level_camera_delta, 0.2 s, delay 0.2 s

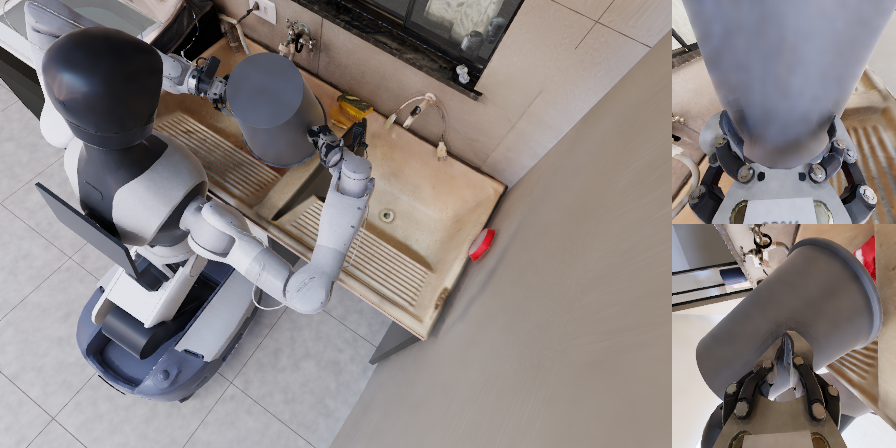R 35 878 751, -42 25 87, 1 96 -27, 0. L -180 898 856, 94 1 -34, -32 31 -89, 119. Camera 1353, 10 89 44, 99 -11 0

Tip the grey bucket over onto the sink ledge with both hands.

R524515462499498501500 L532516451471501510497
